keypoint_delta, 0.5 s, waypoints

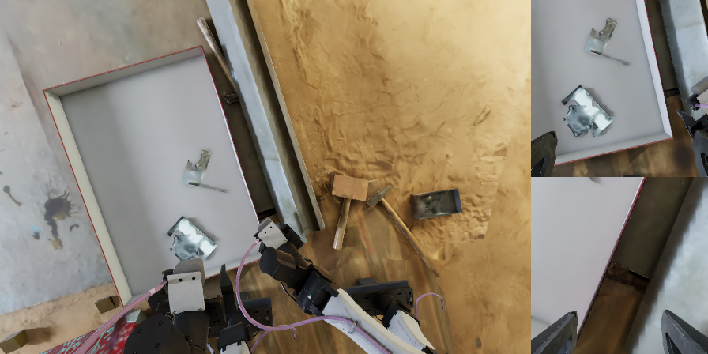R 77 737 -203, -28 91 32, 74 -1 67, 55. L -92 491 -215, -2 90 44, 99 -3 11, 90. Camera 904, 8 100 -5, 100 -8 0

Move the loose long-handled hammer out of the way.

R586478509502505488508506494 L500500500
